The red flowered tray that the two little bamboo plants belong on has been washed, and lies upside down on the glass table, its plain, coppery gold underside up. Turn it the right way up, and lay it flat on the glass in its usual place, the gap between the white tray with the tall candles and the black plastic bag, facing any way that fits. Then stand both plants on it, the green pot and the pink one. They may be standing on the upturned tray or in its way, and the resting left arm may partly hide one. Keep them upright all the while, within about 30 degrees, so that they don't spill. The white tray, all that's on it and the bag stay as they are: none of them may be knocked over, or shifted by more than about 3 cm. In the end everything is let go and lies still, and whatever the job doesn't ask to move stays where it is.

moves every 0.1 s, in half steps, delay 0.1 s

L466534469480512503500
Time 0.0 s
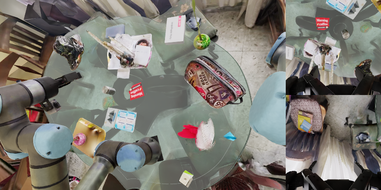C563 R580606385487586548404501472087 L365610292485587547404498473087

L433568436459522508500
L407592412443532512500
L409592413443532512500
L407592415445532509500
L407590413445530509500
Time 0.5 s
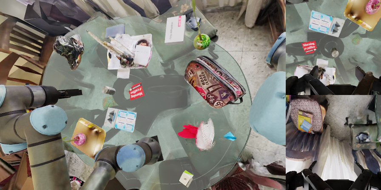C563 R580606385487586548404501472087 L349626277485597518401486495087

L405590414445530511500
L407592412443532512500
L407592413443532512500
L407590412443532510500
L407592412443530512500
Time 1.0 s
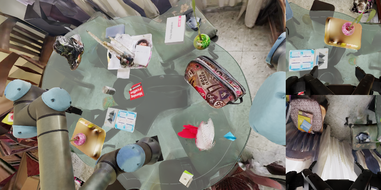C563 R580606385487586548404501472087 L328647258476595479405482527087

L407592413443530512500
L411594414445530511500
L413596414447530509500
L427590421452526507500
L438582431459522508500
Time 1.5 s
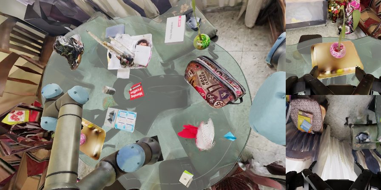C563 R580606385487586548404501472087 L308668238460576449416492554087

L460558452472516505500
L471542466481512505500
L486518485492506502500
L494508491
hold
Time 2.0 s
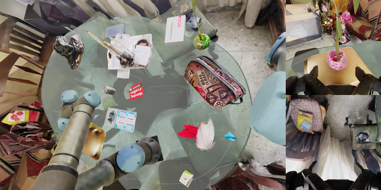C563 R580606385487586548404501472087 L300679229452564441423500563087

hold
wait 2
L484518485
L466534471
L454548462
L456548463
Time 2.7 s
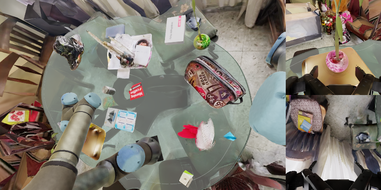C563 R580606385487586548404501472087 L296682226452565441423500563087

L462544464
L467540465
L471536466
L471538466
L473536465
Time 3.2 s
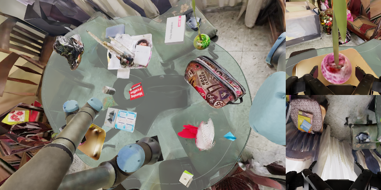C563 R580606385487586548404501472087 L288692218452565441423500563087

L473536465
L482522478
L491510490
hold
hold
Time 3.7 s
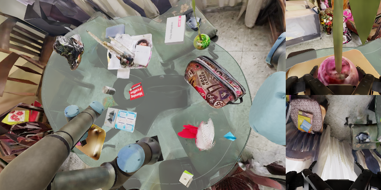C563 R580606385487586548404501472087 L284697213452565441423500563087

L498500500500500500460
L498502500500500500460
L498502500500500500460
L500502500500500500460
L500482500500500500460
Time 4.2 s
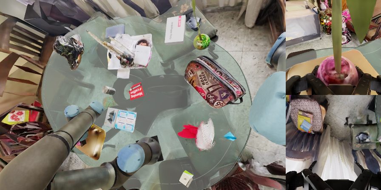C563 R580606385487586548404501472087 L284697213451564441423500563082

L500462500500500500460
L500434500
L498422500
L498444500
L499476502
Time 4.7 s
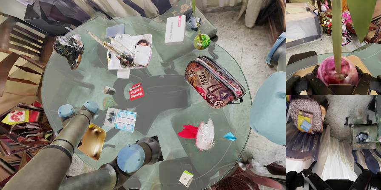C563 R580606385487586548404501472087 L284687213452564441423500563082

hold
hold
L491486523
L482472544
L460476596500506500490
L445496629500512500490
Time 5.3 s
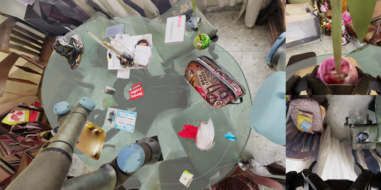C563 R580606385487586548404501472087 L282682218451564441423500563082

L435506656500516500490
L436504653500516500490
L436502653500516500490
L436502651500516500490
L434502654500516500490
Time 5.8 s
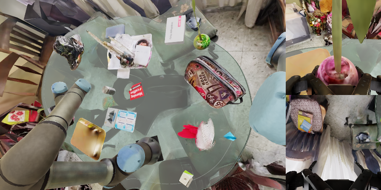C563 R580606385487586548404501472087 L268683251445564447431500572082

L436500653500516500490
L436502653500516500490
L438502651500516500490
L436508653500516500490
L438512651500516500490
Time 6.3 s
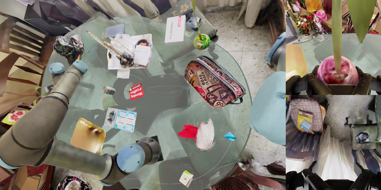C563 R580606385487586548404501472087 L253683285439565454440500580082

L440528642500514500490
L445542631500514500490
L463574587500510500490
L481596548
L497588511
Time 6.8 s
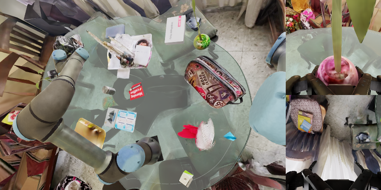C563 R580606385487586548404501472087 L241693313435565461448500586082

L499564504
L500538502
L500534502
L502520501
L502508500
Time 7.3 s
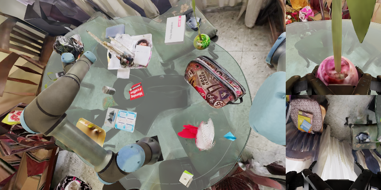C563 R580606385487586548404501472087 L241706314435565461449500586082

hold
hold
hold
hold
L500498502500500500514
L500496502500500500506
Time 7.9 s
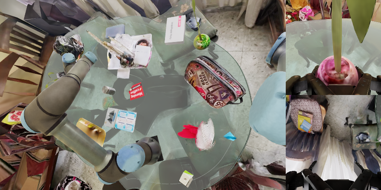C563 R580606385487586548404501472087 L241707314435565461449500586082

L515484511500500500506
L527472518
L546454528
L554448528
L569426487508494490500
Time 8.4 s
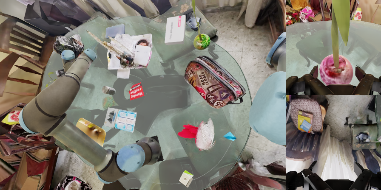C563 R580606385487586548404501472087 L247701317434564461449500586087

L574416441513488478500
L576406399522482470500
L573408392522480470500
L560418374522462472500
L547430361519446475500
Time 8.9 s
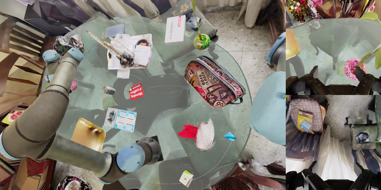C563 R580606385487586548404501472087 L263681302451579463439499579087

L509464352512418481500
L485488353505400488500
L455520365499386494500
L447538375493386496500
L437548386491386496500
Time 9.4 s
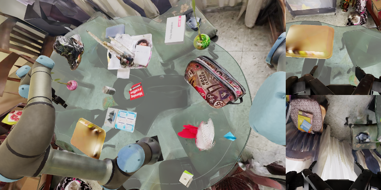C563 R580606385487586548404501472087 L262676270492586449402503521087

L437548386489386497500
L440548387489386498500
L440548387487386499500
L445544400489396498500
L450540411491408498500
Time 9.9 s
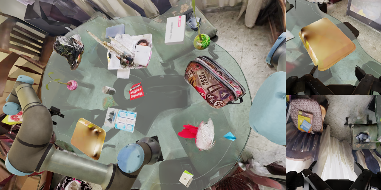C563 R580606385487586548404501472087 L248686244538582457423503436087

L465530439495436497500
L475522455496454499500
L489512480498480499500
L498508490498490499500
L502504500
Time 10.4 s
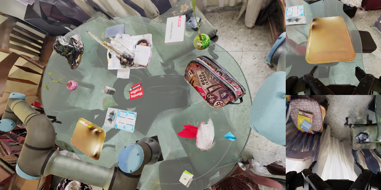C563 R580606385487586548404501472087 L241690233554580473455500411087

L502504500
L500504500
L500504500
hold
hold
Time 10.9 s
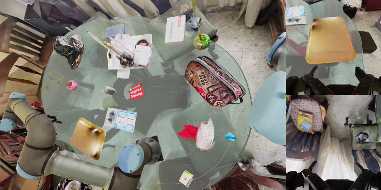C563 R580606385487586548404501472087 L241691233554579473455500410087

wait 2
L515532503503496505500
L528564506505492511500
L541584507506488515500
L537580509506488515500
L545568506505490511500
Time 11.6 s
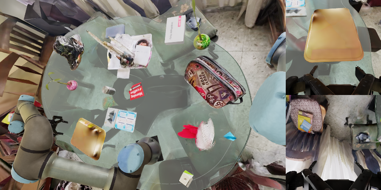C563 R580606385487586548404501472087 L246702233551583478460500408087

L551556498504492509500
L561528489503500505500
L567510486503506503500
L569496489500518500500
L570496493500524500500
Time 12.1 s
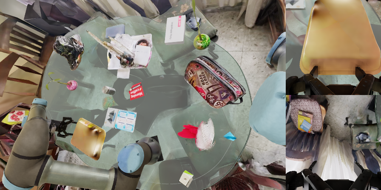C563 R580606385487586548404501472087 L259712232547586481462500408087

L571496495500530500500
L570496493500530502500
L570496491500528502500
L572498491500528500500
L572498491500528500500
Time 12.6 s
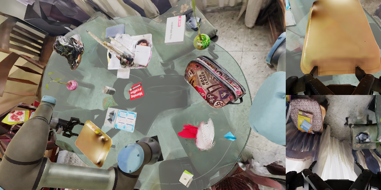C563 R580606385487586548404501472087 L275711230541586471443500418087

L571498489500528500500
L569496487500526502500
L569498485500526500500
L569498485500526500500
L570498483500526500500
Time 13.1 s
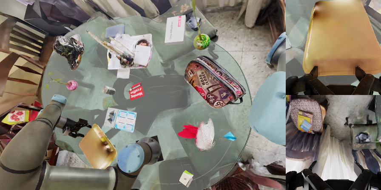C563 R580606385487586548404501472087 L291711227535586463427500432087

L570498483500526502500
L568498482500526502500
L568498482500526500500
L567498480500526500500
L569498477500526500500
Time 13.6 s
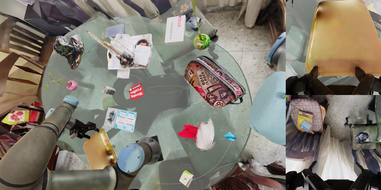C563 R580606385487586548404501472087 L307711223527586457415500447087

L566498476500524500500
L566498476500524500500
L566498476500524500500
L566498474500524502500
L565498472500524500500
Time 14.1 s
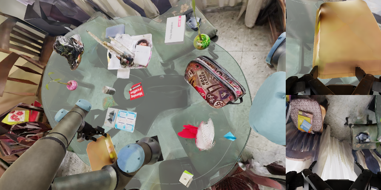C563 R580606385487586548404501472087 L322711217518586453407500464087

L557500474500522500500
L552500477500520500500
L546500479500518502500
L544500479500516500500
L527500485500510500500
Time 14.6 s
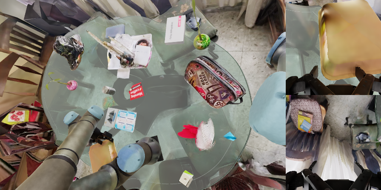C563 R580606385487586548404501472087 L335711212510586451402500480087

L511500495
L495452514
L488404528498500499500
L481366542496500501500
L483368541494500499500
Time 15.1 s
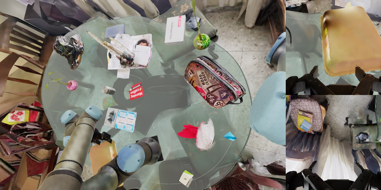C563 R580606385487586548404501472087 L336700213510586449402501482087

L488416528
L495464512
hold
hold
L503498452513484485460
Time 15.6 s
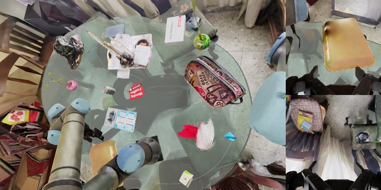C563 R580606385487586548404501472087 L334687217510584447402500482087

L506492406524468470460
L503482378533448459460
L499476387532440461478
L496472384537434464495
L499470377541432465500
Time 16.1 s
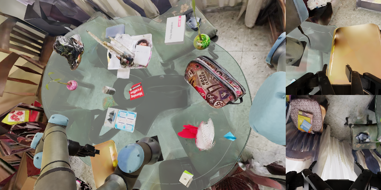C563 R580606385487586548404501472087 L335684197544586473415529455046

L504472365550432469500
L507474360553432471500
L517484350560432477500
L524490346565430480500
L538502343571430487500
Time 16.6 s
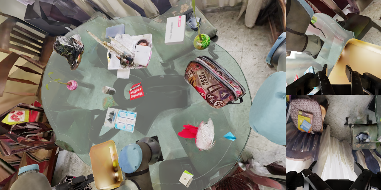C563 R580606385487586548404501472087 L337678166560571537457568440046

L546506343572432493500
L556522357576436500500
L559534370577438504500
L560574399580442509500
L556606416581444511500
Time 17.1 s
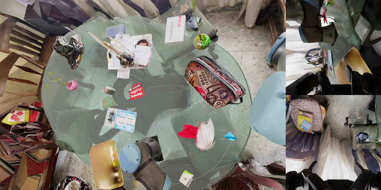C563 R580606385487586548404501472087 L348683133527528592483596476046

L544612454586450514500
L533594474588452514500
L508582515591458509500
L492584537592462505500
L468574565582472499500
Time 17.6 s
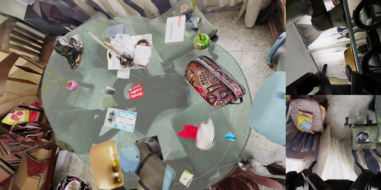C563 R580606385487586548404501472087 L355705126490462592473590535046

L456564574573476495500
L457544568551486492500
L466534556539490493500
L482514529517496496500
L493506514508498498500
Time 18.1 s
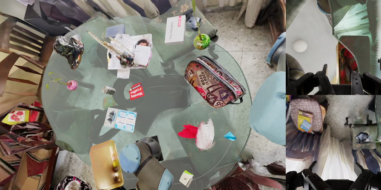C563 R580606385487586548404501472087 L347716140476426563469567567046

hold
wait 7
L493484514
L487468530
L481456540
L482458537
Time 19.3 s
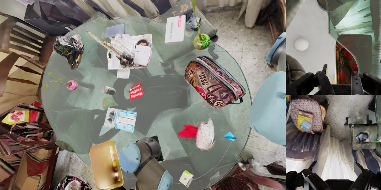C563 R580606385487586548404501472087 L346713144475425561469566568046

L484460535
L486460534
L491474523
L496488509
hold
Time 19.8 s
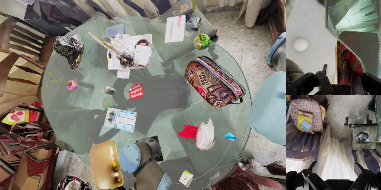C563 R580606385487586548404501472087 L343705151476425561469566568046

hold
L498500500500500500460
L499500502500500500460
L499500502500500500460
L499500502500500500474
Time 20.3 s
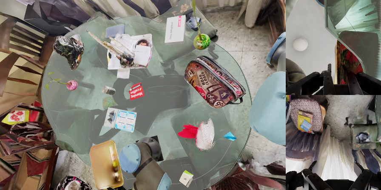C563 R580606385487586548404501472087 L343705151476425561469566568019

L499500502500500500490
L499500502500500500492
L499482502500500500492
L500464500500500500492
L500440500
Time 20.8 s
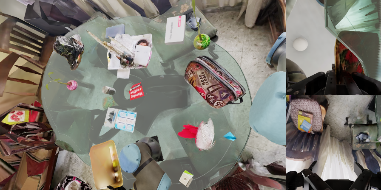C563 R580606385487586548404501472087 L342703151476425561469566568008

L500430500
L500450500
L500478500
hold
hold
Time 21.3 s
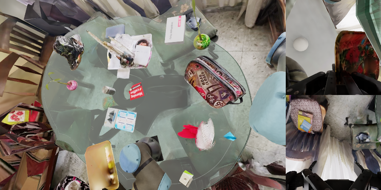C563 R580606385487586548404501472087 L342694152476425562469566568008

L520486499497506513493
L541472498494512524493
L568452502489520546493
L581442505487524557493
L583438511485524567493
L576442515488522569493
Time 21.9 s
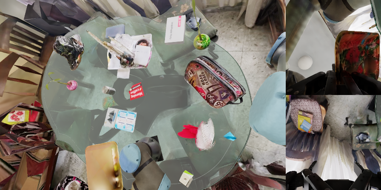C563 R580606385487586548404501472087 L355685152505427568459560568008

L561452522490520570493
L552458529491520572493
L534466537493516574493
L522470542496514575493
L502480551498510575493
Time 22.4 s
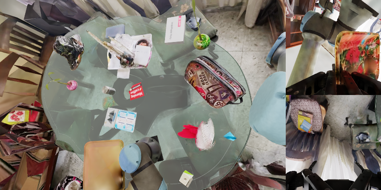C563 R580606385487586548404501472087 L367675158552449568441537572008

L491486558498508575493
L469494569499506574493
L458500574499504574493
L438506585500502576493
L428510592500498576493
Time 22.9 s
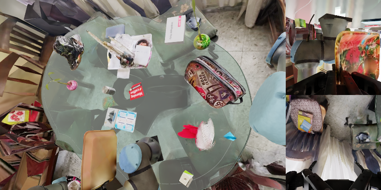C563 R580606385487586548404501472087 L362673173575488565434500575008

L412514604501498574493
L405518607501496572493
L399518611500496568493
L399516611499496564493
L400512613498498560493
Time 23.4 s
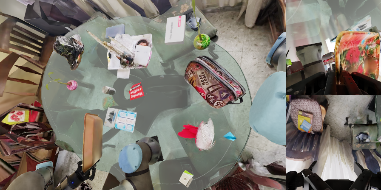C563 R580606385487586548404501472087 L341677196568530567443464574008

L400512613498498558493
L400508615499498556493
L402506614499498554493
L405500616498500552493
L408498615498502550493
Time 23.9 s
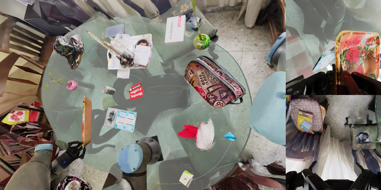C563 R580606385487586548404501472087 L318680222547558567464443574008

L413494618499504548493
L418490619501504547493
L421484622501506547493
L421480624502508549493
L424476628502510549493
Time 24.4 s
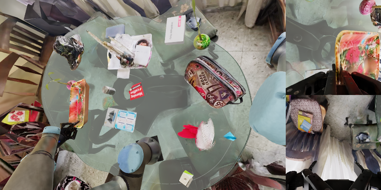C563 R580606385487586548404501472087 L299678249524572566490434575008

L428474629501512547493
L452492635501508531493
L470510641500504516493
L490532644
L490534646
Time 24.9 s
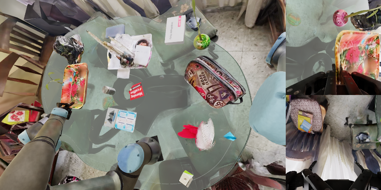C563 R580606385487586548404501472087 L287676279509575565512434574008

L494528611
L495518573
L496506528
L499502513
hold
